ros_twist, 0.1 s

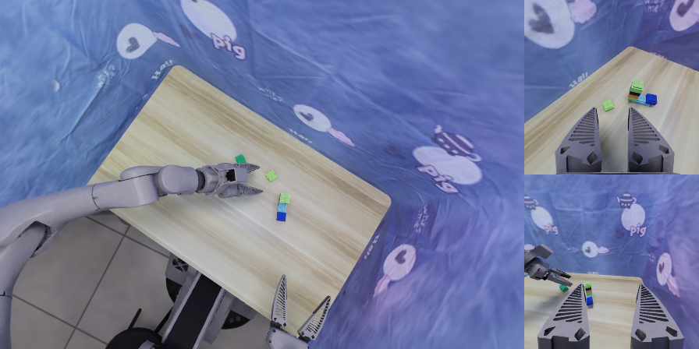R 359 -248 254, 94 2 -34, 1 -100 -2, 119. L 579 4 106, 36 -53 -77, -84 -55 -1, 71. Camera 498 -51 1012, 11 5 -99, 43 -90 0

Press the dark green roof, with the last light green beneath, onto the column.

right_twist: {linear: {x: 0.000, y: 0.000, z: 0.000}, angular: {x: 0.00, y: 0.00, z: 0.00}}
right_gripper: {position: 0.119}
left_twist: {linear: {x: 0.027, y: 0.133, z: -0.047}, angular: {x: -0.01, y: -0.03, z: 0.48}}
left_gripper: {position: 0.081}
